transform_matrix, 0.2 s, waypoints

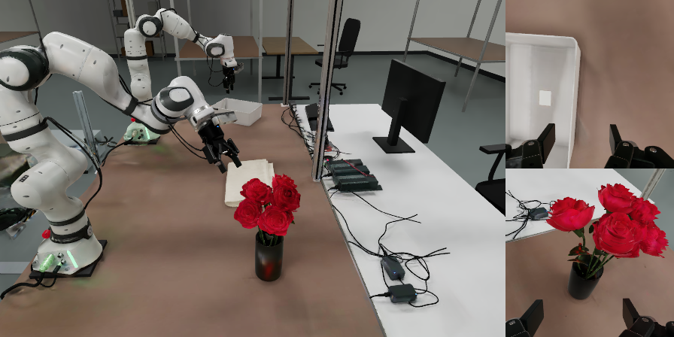R 562 -483 346, 50 -52 -69, -52 -82 24, 87. L 520 723 256, 4 6 -100, -38 -92 -7, 61. Camera 594 -1415 886, 3 87 -50, 100 -4 0
right matrix: 0.694 -0.519 0.499 0.562 -0.241 -0.821 -0.518 -0.483 0.678 0.239 -0.695 0.346; gripper: 0.087
left matrix: 0.923 -0.382 0.044 0.520 -0.384 -0.922 0.060 0.723 0.017 -0.072 -0.997 0.256; gripper: 0.061

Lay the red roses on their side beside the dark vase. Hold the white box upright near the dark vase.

right matrix: 0.574 -0.611 0.545 0.570 -0.237 -0.761 -0.604 -0.473 0.784 0.218 -0.581 0.318
left matrix: 0.893 -0.446 0.051 0.513 -0.449 -0.888 0.093 0.757 0.004 -0.106 -0.994 0.229; gripper: 0.055
